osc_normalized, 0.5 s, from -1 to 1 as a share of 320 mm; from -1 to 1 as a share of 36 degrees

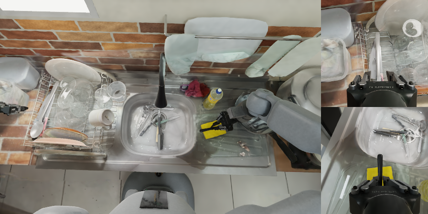R 363 -264 187, -14 38 -91, 97 26 -5, 11. L 391 565 369, 32 -5 -95, -15 -99 0, 40. Camera 178 -13 1127, 29 1 -96, 3 -100 0

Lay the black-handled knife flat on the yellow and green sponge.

[-0.003, 0.001, -0.090, 0.000, 0.000, 0.000, 1.00, 0.000, 0.000, 0.000, 0.000, 0.000, 0.000, 0.22]
